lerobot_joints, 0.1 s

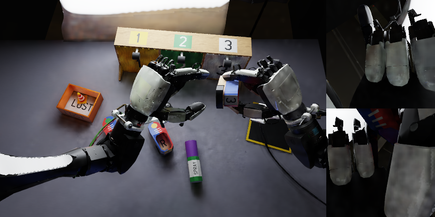R joints -53 -63 69 0 84 -42, 461 -98 195, 0 99 -17, -63 -13 -77, 42, tips 39 105 69, 43 38 74, 22 73 5, 37 71 -9, 48 71 -25. L joints 42 -75 62 -10 -84 50, 436 -26 233, -17 -98 12, 67 -3 74, 54, tips 43 -112 72, 43 -32 76, 22 -72 11, 34 -72 -3, 47 -70 -18. Camera 173 51 726, 40 1 -92, 2 -100 0
{"right_j1.pos": -53.2, "right_j2.pos": -63.3, "right_j3.pos": 68.7, "right_j4.pos": 0.2, "right_j5.pos": 84.4, "right_j6.pos": -41.6, "right_grip.pos": 46, "right_thumb_x.pos": 39.5, "right_thumb_y.pos": 104.5, "right_thumb_z.pos": 68.7, "right_index_x.pos": 42.8, "right_index_y.pos": 37.7, "right_index_z.pos": 74.5, "right_middle_x.pos": 22.1, "right_middle_y.pos": 73.4, "right_middle_z.pos": 4.7, "right_ring_x.pos": 36.8, "right_ring_y.pos": 71.4, "right_ring_z.pos": -9.0, "right_little_x.pos": 48.3, "right_little_y.pos": 70.6, "right_little_z.pos": -25.5, "left_j1.pos": 42.3, "left_j2.pos": -75.1, "left_j3.pos": 61.8, "left_j4.pos": -10.5, "left_j5.pos": -83.6, "left_j6.pos": 49.6, "left_grip.pos": 58, "left_thumb_x.pos": 43.4, "left_thumb_y.pos": -111.9, "left_thumb_z.pos": 72.4, "left_index_x.pos": 43.3, "left_index_y.pos": -32.1, "left_index_z.pos": 75.8, "left_middle_x.pos": 21.9, "left_middle_y.pos": -72.2, "left_middle_z.pos": 10.8, "left_ring_x.pos": 34.3, "left_ring_y.pos": -71.6, "left_ring_z.pos": -3.3, "left_little_x.pos": 47.0, "left_little_y.pos": -70.1, "left_little_z.pos": -18.2}

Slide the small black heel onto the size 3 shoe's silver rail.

{"right_j1.pos": -53.1, "right_j2.pos": -58.7, "right_j3.pos": 67.9, "right_j4.pos": -7.1, "right_j5.pos": 79.5, "right_j6.pos": -41.9, "right_grip.pos": 26, "right_thumb_x.pos": 39.5, "right_thumb_y.pos": 104.5, "right_thumb_z.pos": 68.6, "right_index_x.pos": 42.8, "right_index_y.pos": 37.7, "right_index_z.pos": 74.5, "right_middle_x.pos": 22.1, "right_middle_y.pos": 73.4, "right_middle_z.pos": 4.7, "right_ring_x.pos": 36.8, "right_ring_y.pos": 71.4, "right_ring_z.pos": -9.0, "right_little_x.pos": 48.3, "right_little_y.pos": 70.6, "right_little_z.pos": -25.4, "left_j1.pos": 39.9, "left_j2.pos": -65.7, "left_j3.pos": 55.1, "left_j4.pos": -13.6, "left_j5.pos": -72.0, "left_j6.pos": 47.9, "left_grip.pos": 65, "left_thumb_x.pos": 43.4, "left_thumb_y.pos": -111.4, "left_thumb_z.pos": 72.3, "left_index_x.pos": 43.3, "left_index_y.pos": -32.5, "left_index_z.pos": 75.7, "left_middle_x.pos": 21.9, "left_middle_y.pos": -72.2, "left_middle_z.pos": 10.8, "left_ring_x.pos": 34.3, "left_ring_y.pos": -71.6, "left_ring_z.pos": -3.3, "left_little_x.pos": 47.0, "left_little_y.pos": -70.1, "left_little_z.pos": -18.2}
